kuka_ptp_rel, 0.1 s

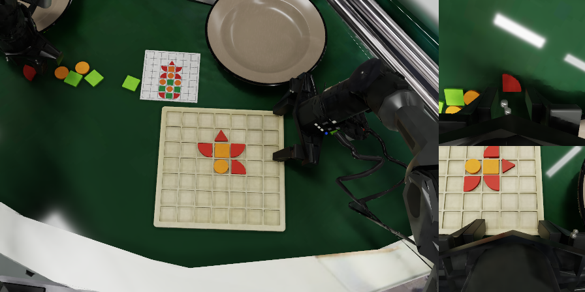R joints 11 123 -77 39 54 72, 368 -108 21, -5 51 -86, 100 10 0, 76. L joints 8 129 -99 0 67 23, 437 361 24, 1 0 -100, 26 97 0, 35. Camera -7 -1 865, 37 0 -93, 12 -99 5

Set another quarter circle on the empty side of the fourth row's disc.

L: PTP_REL {A1 -0.06, A2 0.59, A3 -0.28, A4 0.14, A5 0.10, A6 -0.05}
L: GRIP(35.8)
